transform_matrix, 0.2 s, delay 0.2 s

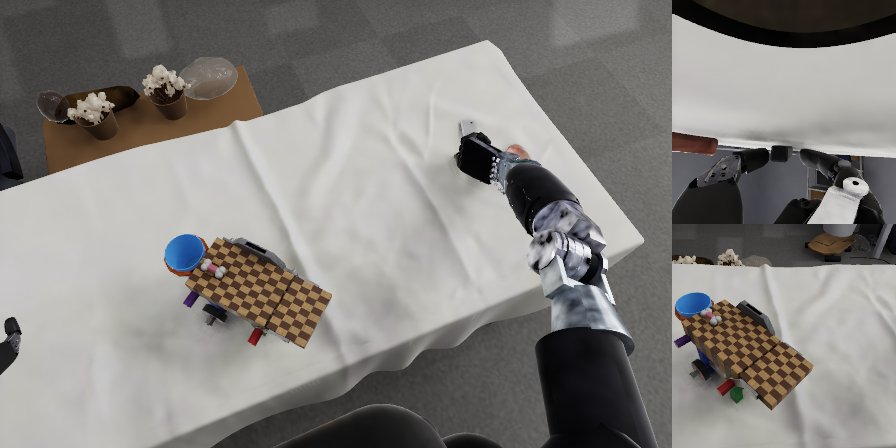R 517 -510 6, 71 -46 -54, 50 86 -7, 26, tips 27 18 143, 16 66 141, 2 26 75, -14 30 76, -32 34 79. L 474 379 134, 79 -13 -60, 61 5 79, 34, tips -16 19 141, -5 77 137, 6 33 70, 22 35 69, 39 39 70. Camera 125 -7 764, 41 -18 -89, -39 -92 1
right matrix: -0.498 0.502 0.707 0.517 0.220 0.862 -0.457 -0.510 -0.839 -0.071 -0.539 0.006; gripper: 0.026; thumb: 0.027 0.018 0.143; index: 0.016 0.066 0.141; middle: 0.002 0.026 0.075; ring: -0.014 0.030 0.076; little: -0.032 0.034 0.079
left matrix: 0.076 0.609 0.789 0.474 0.990 0.045 -0.130 0.379 -0.115 0.792 -0.600 0.134; gripper: 0.034; thumb: -0.016 0.019 0.141; index: -0.005 0.077 0.137; middle: 0.006 0.033 0.070; ring: 0.022 0.035 0.069; little: 0.039 0.039 0.070

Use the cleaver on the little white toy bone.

right matrix: -0.496 0.503 0.708 0.518 0.222 0.862 -0.456 -0.510 -0.839 -0.069 -0.540 0.003; gripper: 0.033
left matrix: 0.076 0.610 0.788 0.474 0.991 0.045 -0.130 0.378 -0.115 0.791 -0.601 0.134; gripper: 0.040; thumb: -0.016 0.020 0.141; index: -0.005 0.076 0.137
